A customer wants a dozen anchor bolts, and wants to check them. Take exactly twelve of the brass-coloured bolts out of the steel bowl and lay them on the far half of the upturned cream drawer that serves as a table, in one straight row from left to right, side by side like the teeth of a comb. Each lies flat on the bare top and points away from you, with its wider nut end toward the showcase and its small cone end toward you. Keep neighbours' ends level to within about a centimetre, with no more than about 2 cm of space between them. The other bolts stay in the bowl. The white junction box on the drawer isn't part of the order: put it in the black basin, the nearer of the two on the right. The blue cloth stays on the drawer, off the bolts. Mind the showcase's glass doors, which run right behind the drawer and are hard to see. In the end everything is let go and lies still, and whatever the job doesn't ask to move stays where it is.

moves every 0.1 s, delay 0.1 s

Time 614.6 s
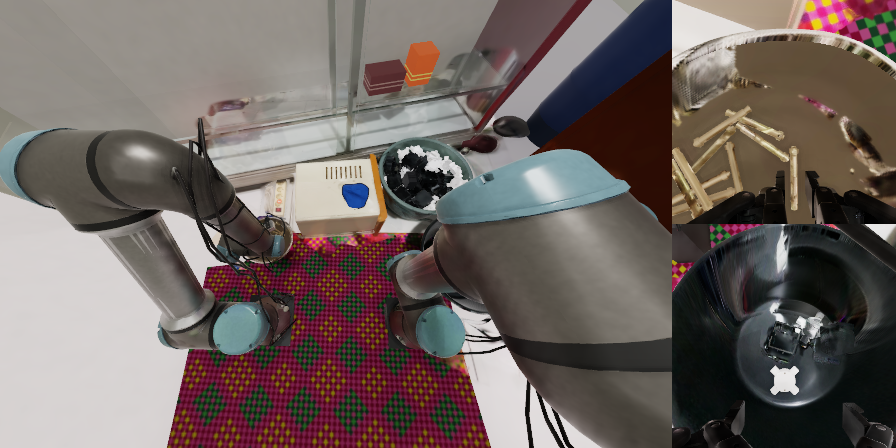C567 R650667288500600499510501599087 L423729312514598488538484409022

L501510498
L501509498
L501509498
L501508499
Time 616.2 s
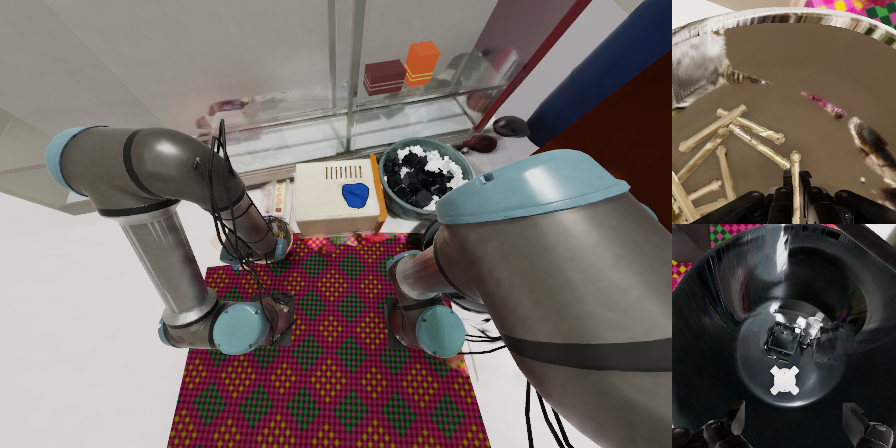C567 R650667288500600499510501599087 L423735312514598488538484409008

L500500500500500500493
L499495500500500500493
L498490501500500500493
L497476502
L496464502
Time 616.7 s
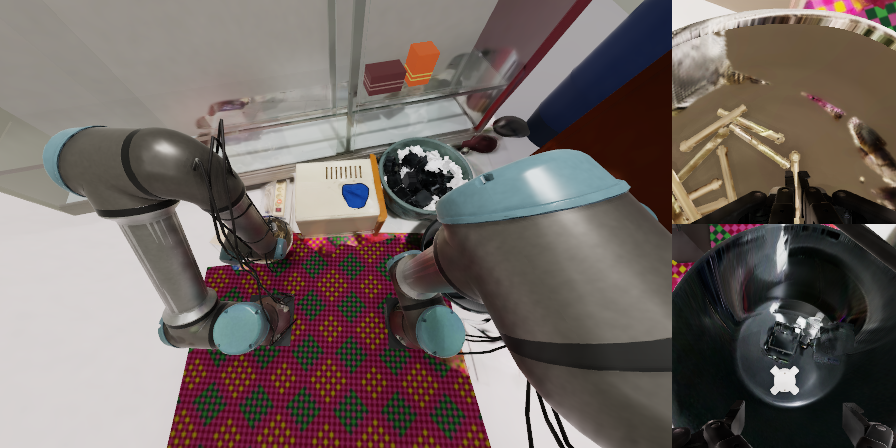C567 R650667288500600499510501599087 L423734312514598488538484409007

L499447503500492501493
L501433503500484503493
L512427508500476504493
L521424513500471505493
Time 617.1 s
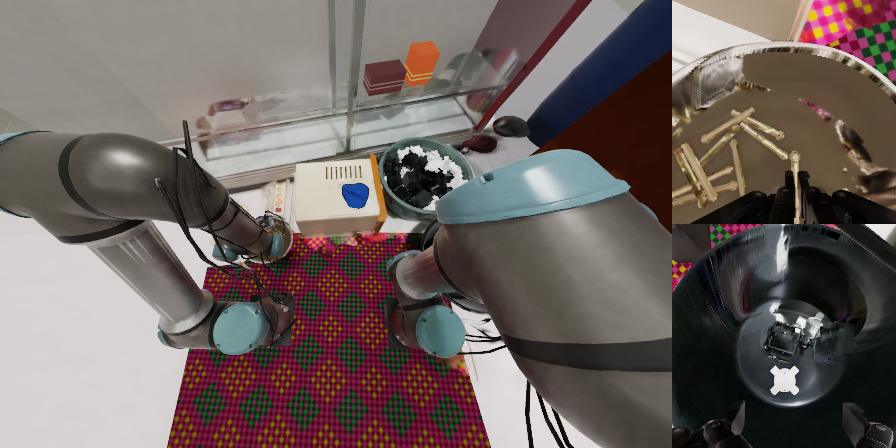C567 R650667288500600499510501599087 L423720313514598489545484412007

L532426518500468505493
L540429522500466505493
L545431526500466505493
L547432528500466505493
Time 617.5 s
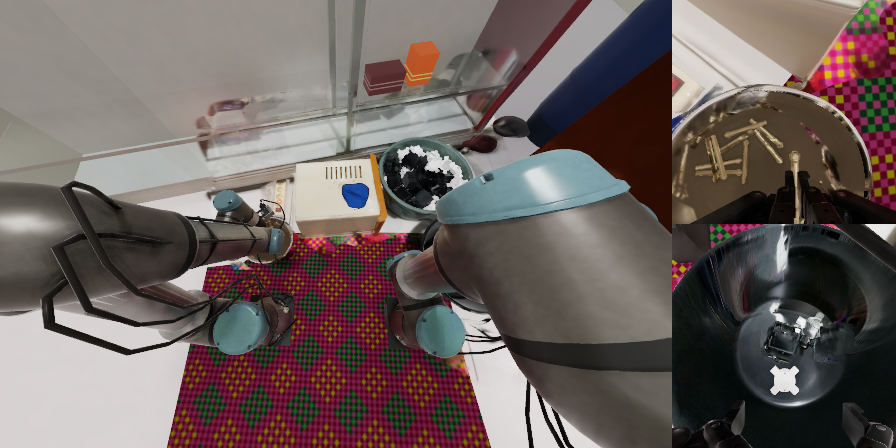C567 R650667288500600499510501599087 L430705317512599492565486425007

L549432528499466505493
L549432529499466505493
L549432529499466505493
L550432529500466505493
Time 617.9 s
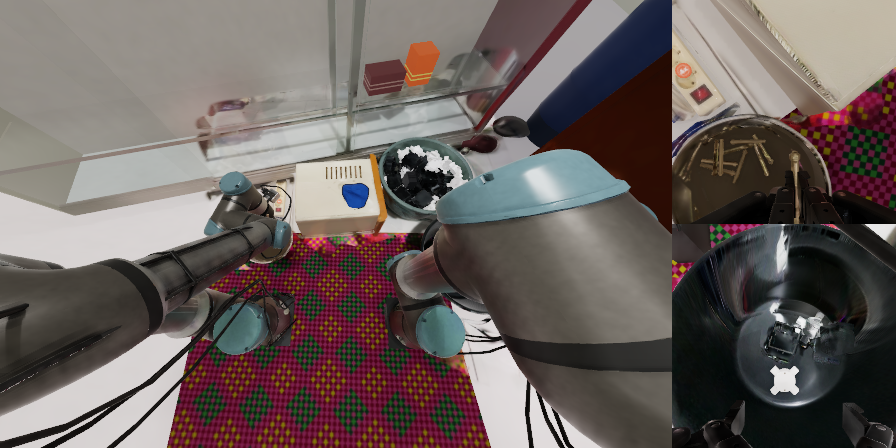C567 R650667288500600499510501599087 L441689324510599494584489446007

L544439526500466505493
L539446522500466505493
L530458517500470505493
L522469512500474504493
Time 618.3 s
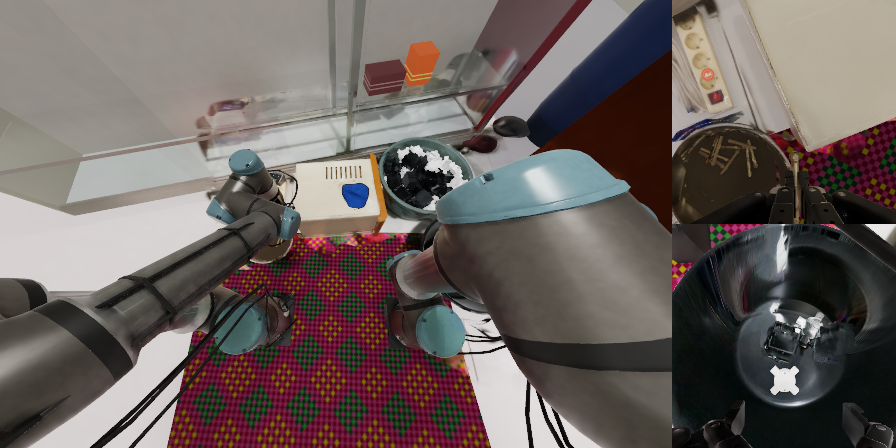C567 R650667288500600499510501599087 L452674330507600496596492472007

L514480508500482503493
L508488505500489502493
L504493503500494501493
L502496501500497500493
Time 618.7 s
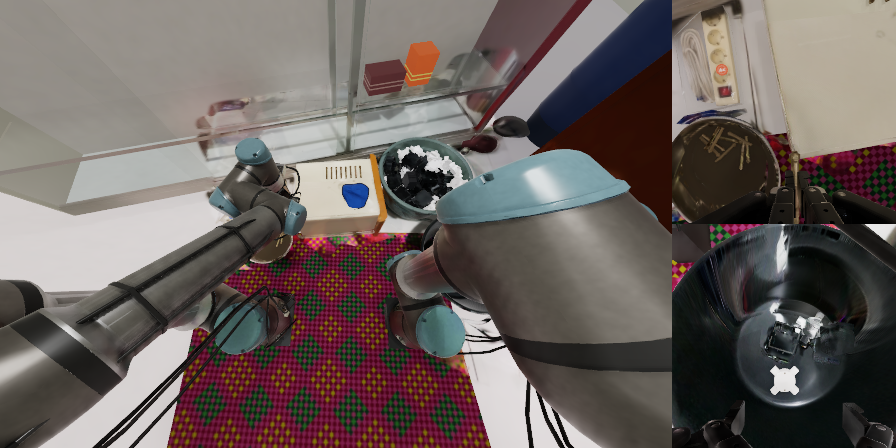C567 R650667288500600499510501599087 L456669333505600497599495489007

L501498501
hold
hold
hold
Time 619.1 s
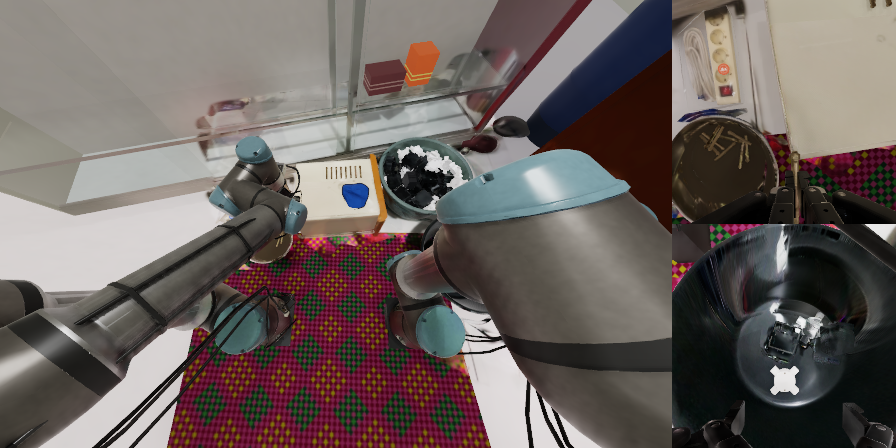C567 R650667288500600499510501599087 L457668333505600497599495491007

L503499507
L512498526500499501493
L525499554500497501493
L540504585500496501493
L553512612500495501493
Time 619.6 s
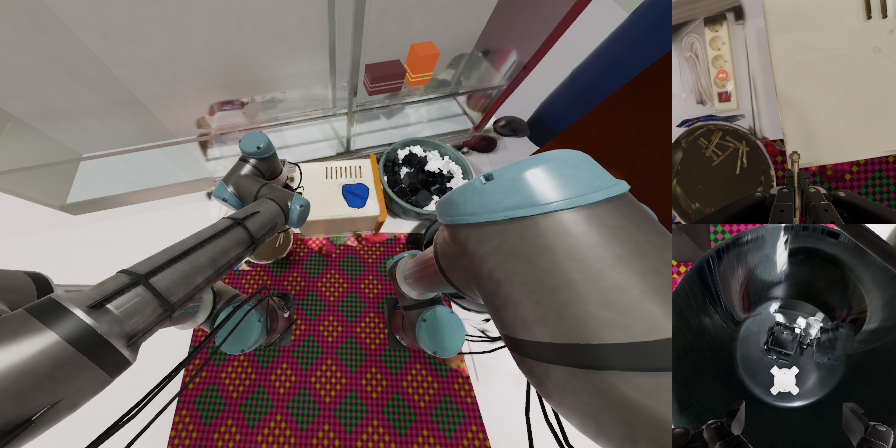C567 R650667288500600499510501599087 L460667339505600497600495492007

L545513594500496501493
L550524605500495501493
L552536608500495501493
L541532585500496501493
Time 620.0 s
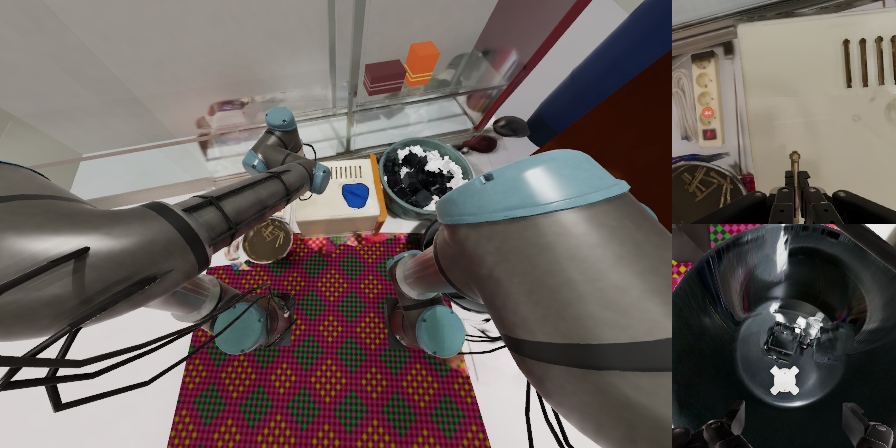C567 R650667288500600499510501599087 L471670363504600498600496496007

L542540586500495501493
L538542577500496501493
L531538564500496501493
L522529545
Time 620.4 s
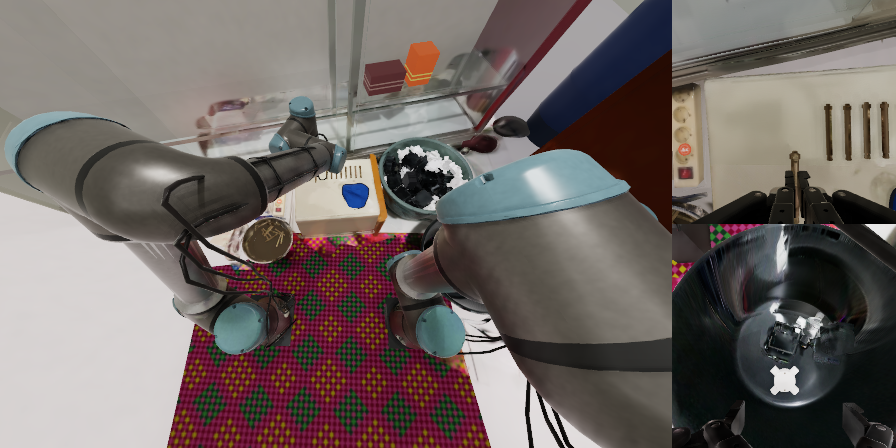C567 R650667288500600499510501599087 L482678384503600498600497500007

L514519527
L507511514
L503506507
L501504503
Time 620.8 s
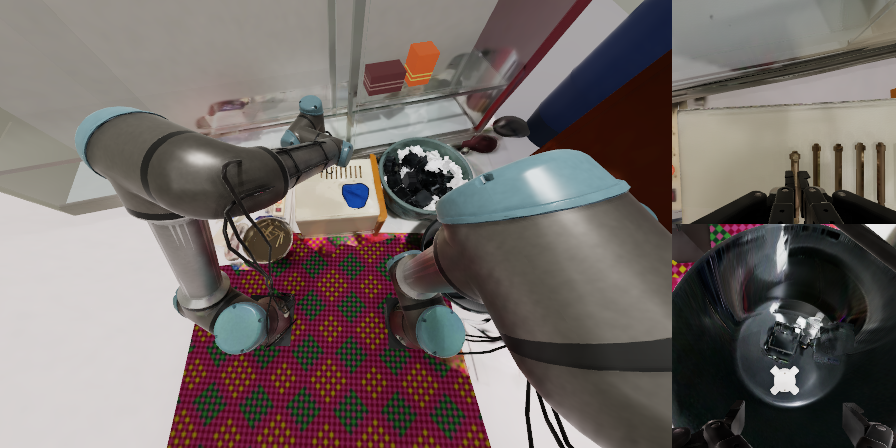C567 R650667288500600499510501599087 L486684393503600498600497502007

L501503501
L500502500
hold
hold
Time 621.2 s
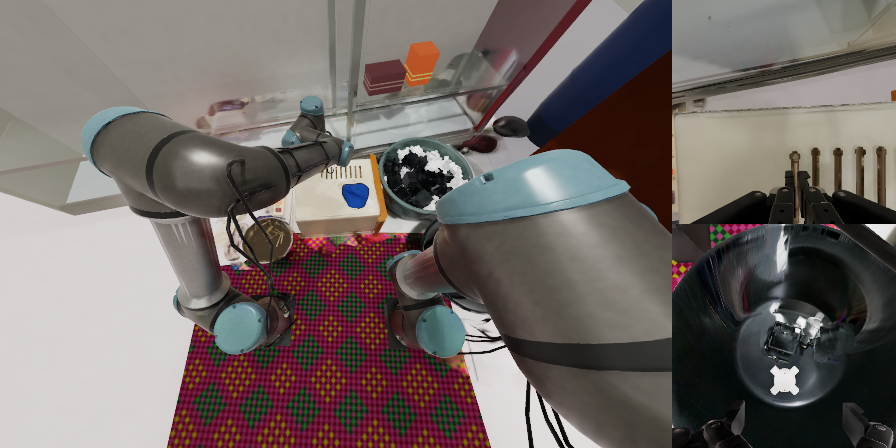C567 R650667288500600499510501599087 L486684393503600498600497502007

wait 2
L500502500
L499504501
L500505501
L500506501
L500506501
L500506500
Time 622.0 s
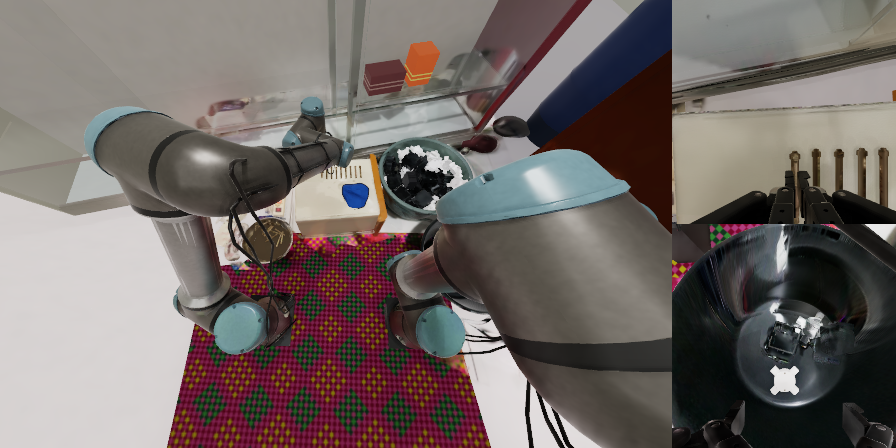C567 R650667288500600499510501599087 L486685393503600498600497502007

L499505500
L499504500
L499502500500500500514
hold
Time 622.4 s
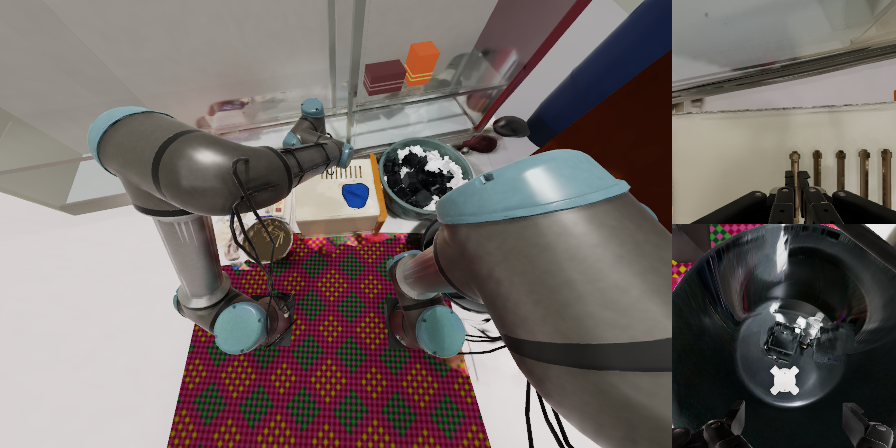C567 R650667288500600499510501599087 L486687393503600498600497502007

hold
hold
L500497500
L500493500500500500489
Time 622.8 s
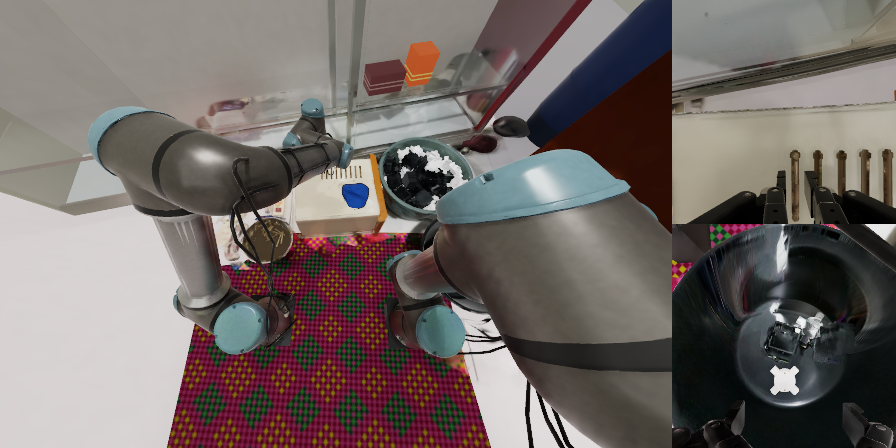C567 R650667288500600499510501599087 L486687393503600498600497502020

L499482500501509501504
L498472500502517502500
L493456494502520502500
L488444488502520502507
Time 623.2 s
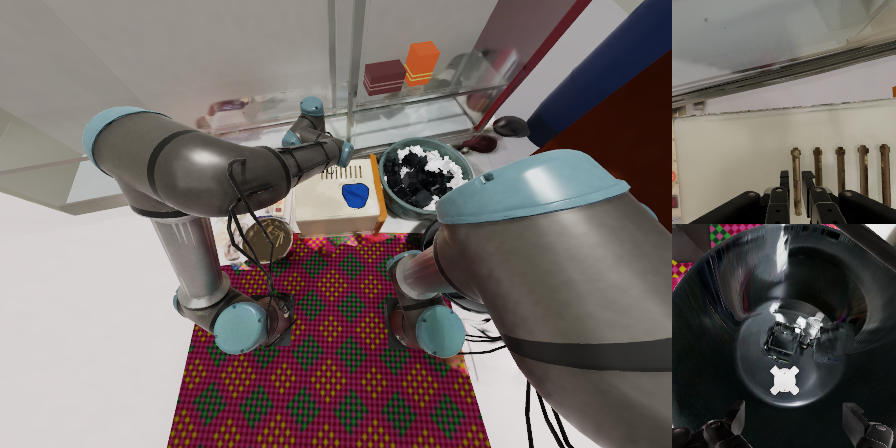C567 R650667288500600499510501599087 L486684393502600498600498496016

L481437480502515501505
L475434473501510501500
L473440472501505501500
L474446473
